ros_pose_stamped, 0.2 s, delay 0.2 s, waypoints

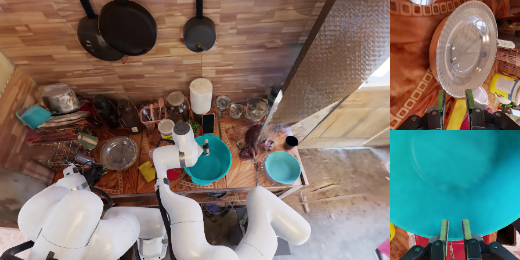R 324 69 174, 3 -3 -100, -100 -4 -3, 23. L 301 545 132, 61 -29 -74, 66 -32 68, 32. Camera -91 28 1210, 49 0 -87, -5 -100 -2
right_pose: {position: {x: 0.3238, y: 0.0692, z: 0.1737}, orientation: {x: 0.721, y: -0.693, z: 0.020, w: 0.001}}
right_gripper: {position: 0.0234}
left_pose: {position: {x: 0.3013, y: 0.5450, z: 0.1324}, orientation: {x: 0.788, y: 0.496, z: 0.194, w: 0.307}}
left_gripper: {position: 0.0318}

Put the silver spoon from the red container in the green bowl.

right_pose: {position: {x: 0.3277, y: 0.1491, z: 0.1737}, orientation: {x: 0.713, y: -0.702, z: 0.002, w: 0.001}}
right_gripper: {position: 0.0238}
left_pose: {position: {x: 0.3010, y: 0.5446, z: 0.1324}, orientation: {x: 0.786, y: 0.499, z: 0.196, w: 0.308}}
left_gripper: {position: 0.0320}
